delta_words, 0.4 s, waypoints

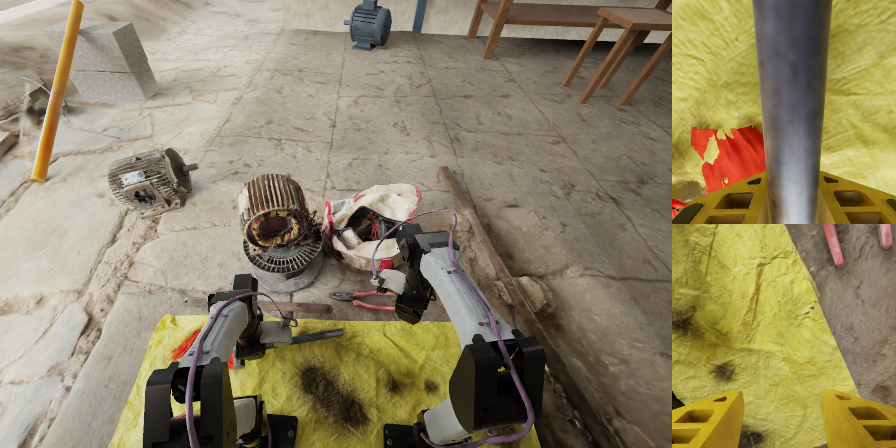R 200 675 316, 8 100 -5, 49 1 87, 41. L -196 790 259, 1 100 -2, 19 -3 -98, 18. Camera 828, 1 75 66, 100 -2 0

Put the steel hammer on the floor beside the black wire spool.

R tipaway 0 close 1 L left 64 up 11 away 15 tipaway 1 ccw 9 tipleft 1 close 12
